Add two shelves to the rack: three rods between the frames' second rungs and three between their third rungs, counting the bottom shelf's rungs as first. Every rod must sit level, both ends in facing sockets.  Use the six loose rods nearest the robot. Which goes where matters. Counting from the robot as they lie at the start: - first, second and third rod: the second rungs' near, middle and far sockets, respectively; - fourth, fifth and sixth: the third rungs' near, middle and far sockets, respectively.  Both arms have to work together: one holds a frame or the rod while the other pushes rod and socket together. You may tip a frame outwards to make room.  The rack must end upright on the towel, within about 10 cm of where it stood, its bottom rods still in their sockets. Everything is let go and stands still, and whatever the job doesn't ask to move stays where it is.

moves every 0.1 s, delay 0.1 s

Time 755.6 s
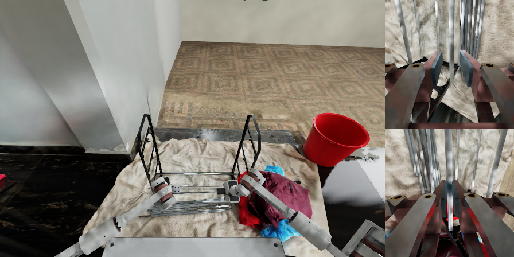C545 R539727361497590543497457590008e611653273 L472721357502594535503535406028e407656270 E500545

L500503501
L500503501
L500503502e506501497
L500504502e507501497
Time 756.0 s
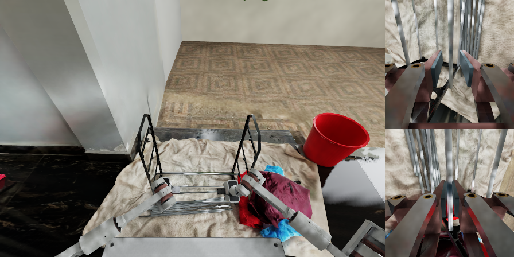C545 R539727361497590543497457590008e611653273 L471723358501594535503535406028e407656270 E500545

L501504501
L500504501
L500504501
L500504502
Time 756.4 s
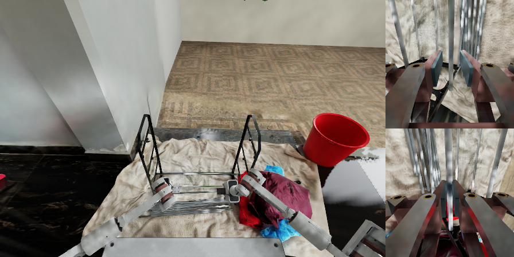C545 R539727361497590543497457590008e611653273 L472724358501594535503535406028e408656269 E500545

L501503502
L500503502
L500502501
hold
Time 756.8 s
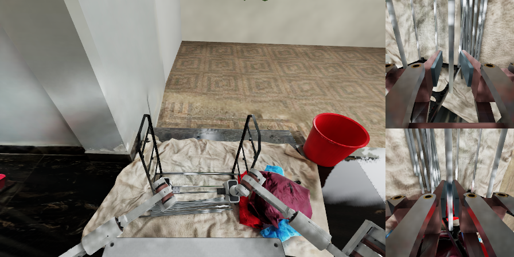C545 R539727361497590543497457590008e611653273 L472726358501594535503535406028e408656269 E500545

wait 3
L500502500500500500493
L500503501500500500493
L500504501500500500494
L500504501
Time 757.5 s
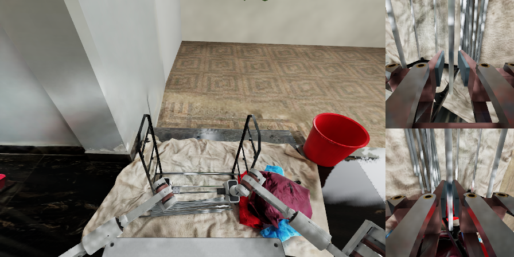C545 R539727361497590543497457590008e611653273 L472727359501594535503535406021e408656269 E500545

L500503501
L500503501
L500504501
L500504501
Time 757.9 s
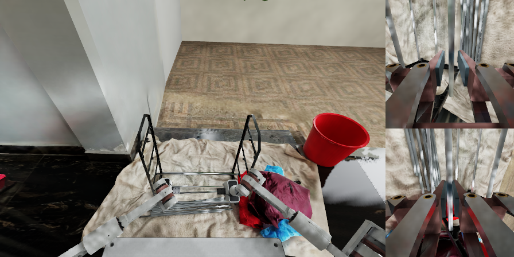C545 R539727361497590543497457590008e611653273 L472728359501594535503535406021e409656269 E500545

L500504501
L500503500
hold
hold
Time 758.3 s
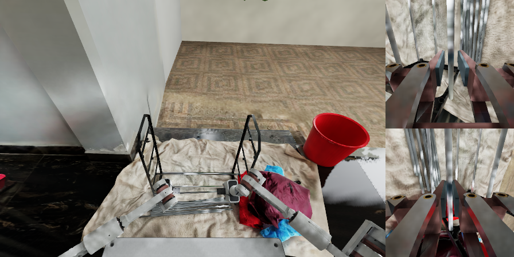C545 R539727361497590543497457590008e611653273 L472729359501594535503535406021e409656270 E500545

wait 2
L500500500500500500495
L500500500500500500495
L500500501500500500495
L500500500500500500495
L500500500500500500495
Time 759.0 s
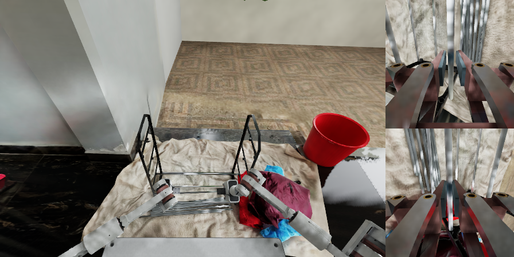C545 R539727361497590543497457590008e611653273 L472729360501594535503535406014e409656270 E500545

L500500500500500500495
L500500500500500500495
L500501500500500500495
L500500500500500500495
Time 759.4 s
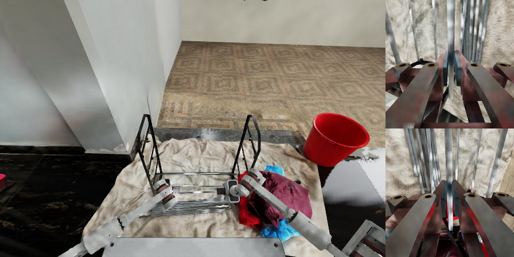C545 R539727361497590543497457590008e611653273 L472729360501594535503535406009e409656270 E500545

L500500500500500500495
L500500500500500500495
L500500500500500500508
hold
hold
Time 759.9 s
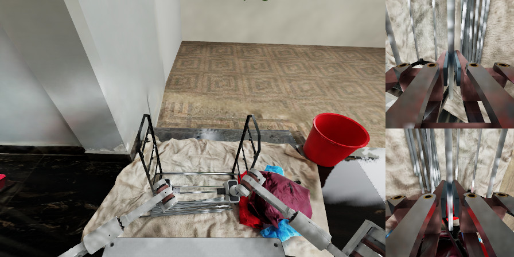C545 R539727361497590543497457590008e611653273 L472729360501594535503535406009e409656270 E500545

hold
R499501500500500500515
R500501500500500500515
R500500500500500500513
hold
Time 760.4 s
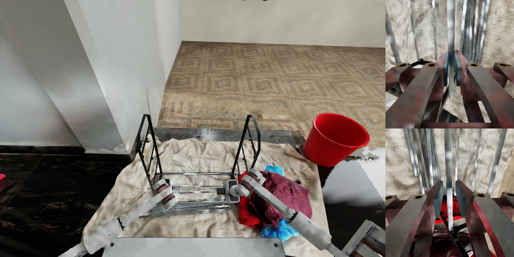C545 R539727361497590543498457590021e612653273 L472729360501594535503535406009e409656270 E500545

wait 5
R500499499
R500498499
R500494497
R500490495
R501488495
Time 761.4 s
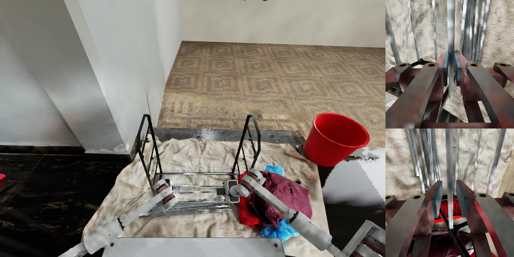C545 R539724359497590543497457590021e612653273 L472729360501594535503535406009e409656270 E500545

R501488495
R500489495
R500489495
R501488494
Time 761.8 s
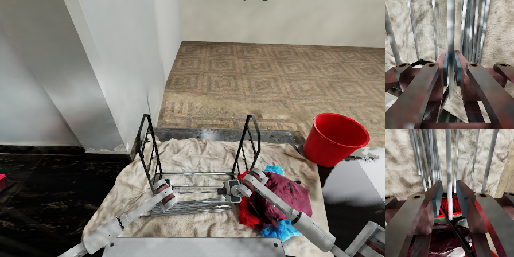C545 R539719357497590543497457590021e613652272 L472729360501594535503535406009e409656270 E500545

R501487494
R500487494
R500491496
R500496499
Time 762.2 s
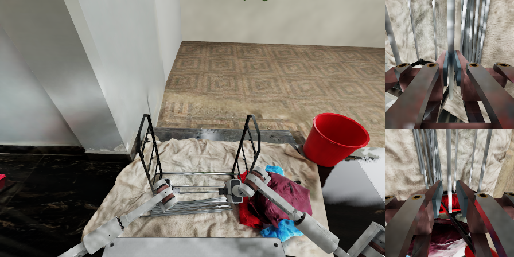C545 R539715355497590543497457590021e614652272 L472729360501594535503535406009e409656270 E500545

hold
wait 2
R489492506501497501500e497498507
R461470525503489505500e487492525
R425438545508480509500e475484546
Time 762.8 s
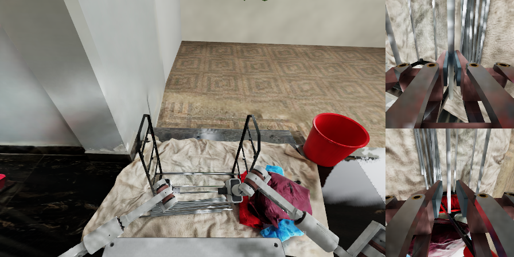C545 R533710358491590543491456589021e611649278 L472729360501594535503535406009e409656270 E500545

R397406555513472512500e465472562
R382380550517467512500e459460570
R431424527511481507500e474474542
R432418516512480506500e474469539
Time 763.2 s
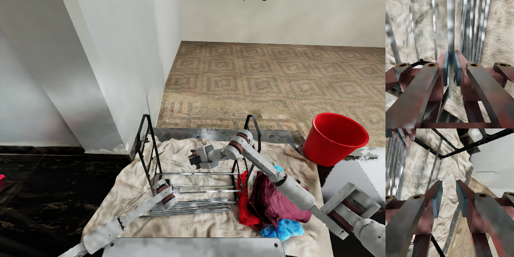C545 R492670377459576550468437571021e598638300 L471729359501594535503535406009e409656269 E500545

R406386509518470508500e464453551
R437417506513481506500e475466534
R452432496511484503500e478469525
R444422489513480504500e476464527
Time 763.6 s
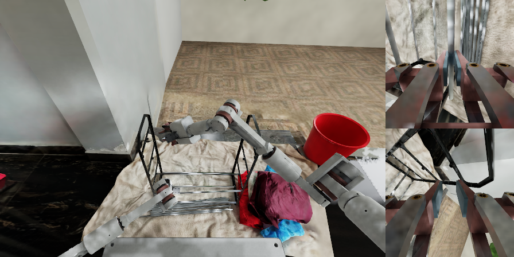C545 R465637379439564546453423544021e588624314 L472729360501594535503535406009e409656270 E500545

R457437490510486504500e481471520
R484477495504495501500e493488508
R497496499
hold
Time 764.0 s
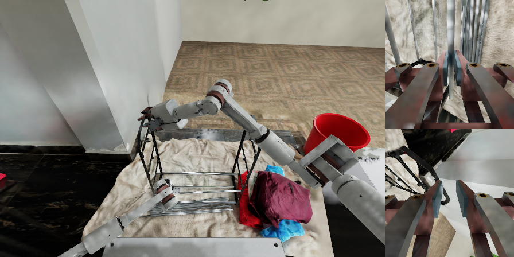C545 R454620376431557544452418530021e583616320 L472729360501594535503535406009e409656270 E500545

hold
hold
R500500500500500500479
R500500500500500500479
R500500500500500500489
